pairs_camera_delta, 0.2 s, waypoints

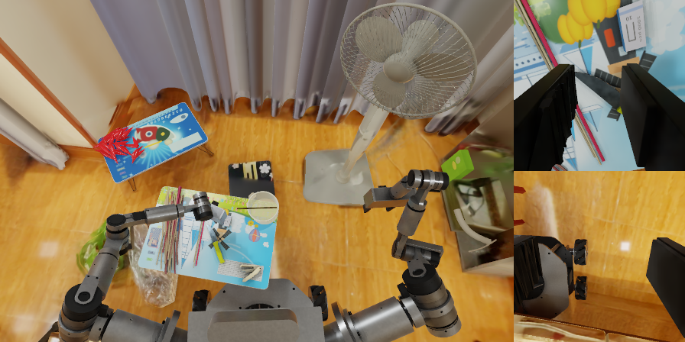R 431 131 1183, -1 38 93, 100 -5 3, 72. L -191 204 1433, 3 38 92, 90 40 -19, 29. Camera 1507, -2 -41 -91

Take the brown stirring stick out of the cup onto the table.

R: position x=+0 y=+0 z=+0 | L: position x=+10 y=-9 z=-9 rotation rx=+0.1 ry=+1.1 rz=+2.5 grip=-1
